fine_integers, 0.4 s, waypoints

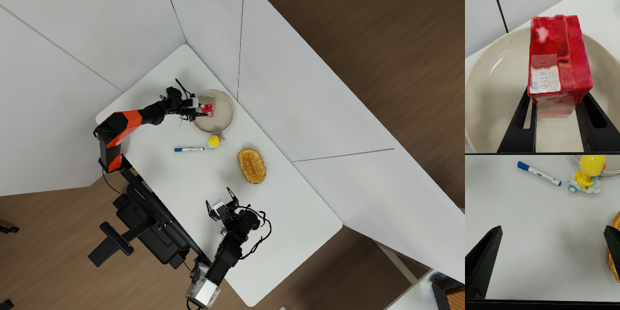R 307 -112 226, 13 84 -53, 99 -15 0, 88. L 500 218 81, 69 -58 -44, -64 -77 0, 29. Camera 417 -72 1130, 4 5 -100, 76 -65 0
30729,-11219,22594,-17523,-15002,-9620,8850,50032,21798,8119,22467,-8159,14086,2950

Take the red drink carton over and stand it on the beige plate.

30712,-11228,22584,-17509,-15010,-9603,8952,50046,21655,6900,22549,-8109,13964,1900
